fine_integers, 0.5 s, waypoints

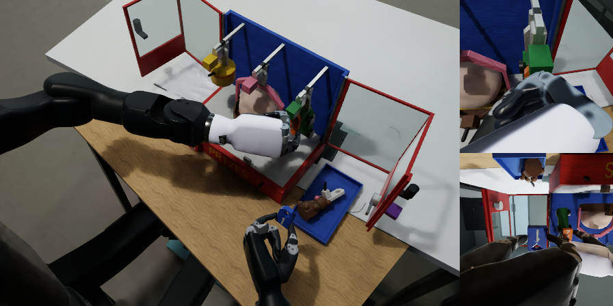R 428 -224 149, 98 7 -20, -7 100 1, 28, tips -22 105 164, -24 153 181, -27 98 112, -47 103 114, -63 103 107. L 583 -114 187, 80 -7 -59, -3 -100 8, 29, tips 48 108 158, 49 161 162, 42 111 102, 62 113 95, 78 117 89. Camera 156 -340 821, 40 37 -84, 68 -74 0
42790,-22398,14875,-601,17740,577,2787,-2221,10493,16413,-2397,15329,18082,-2702,9771,11202,-4650,10271,11358,-6346,10278,10731,58330,-11399,18686,27281,92,13816,2871,4794,10780,15812,4938,16081,16229,4193,11081,10242,6169,11300,9516,7751,11734,8906

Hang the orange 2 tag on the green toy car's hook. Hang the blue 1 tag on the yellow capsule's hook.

42790,-22397,14878,-589,17751,580,0,-2218,10486,16417,-2396,15314,18080,-2701,9771,11202,-4650,10271,11357,-6340,10280,10714,58348,-11340,18570,27220,109,13928,0,4795,10772,15813,4938,16077,16229,4193,11081,10242,6169,11299,9516,7751,11734,8905
